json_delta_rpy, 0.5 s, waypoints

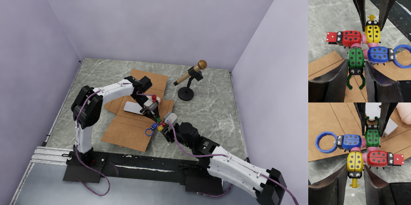R 157 -83 130, 54 73 -42, 81 -58 5, 26. L 220 -45 131, -53 -74 -40, -80 60 -5, 26. Camera -173 -46 924, 53 2 -85, 8 -100 2

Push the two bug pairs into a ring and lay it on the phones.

{"right": {"position": {"x": -0.3, "y": -1.6, "z": -1.7}, "rotation": {"roll": -0.8, "pitch": 0.7, "yaw": -0.2}, "grip": 0.00}, "left": {"position": {"x": -0.8, "y": 0.1, "z": -1.1}, "rotation": {"roll": -0.5, "pitch": 0.5, "yaw": 0.0}, "grip": 0.47}}
